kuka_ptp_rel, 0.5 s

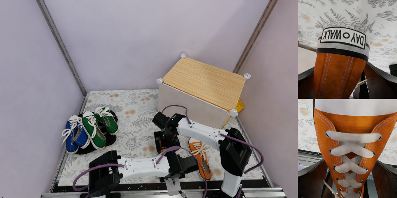R joints 46 107 83 -60 -5 40, 211 -30 95, 2 13 -99, 12 -98 -12, 74. L joints -78 105 78 -55 -17 94, 161 -36 104, 33 -6 -94, -15 98 -12, 65. Camera -110 64 894, 66 -1 -75, -2 -100 0

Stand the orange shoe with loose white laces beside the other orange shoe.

R: PTP_REL {A1 0.34, A2 -0.31, A3 0.14, A4 -0.04, A5 0.40, A6 0.34}
R: GRIP(33.7)
L: PTP_REL {A1 0.03, A2 -0.24, A3 -0.43, A4 0.27, A5 -0.11, A6 -0.07}
L: GRIP(86.5)
